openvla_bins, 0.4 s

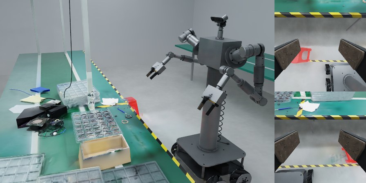R 118 -143 2372, -72 69 -3, -35 -33 88, 78. L 426 122 1590, -54 84 9, -35 -32 88, 78. Base. Head 0 30. Camera 837, 0 -94 -34

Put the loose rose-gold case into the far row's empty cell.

128 128 128 128 128 128 255 128 128 128 128 128 128 255 143 134 127 128 128
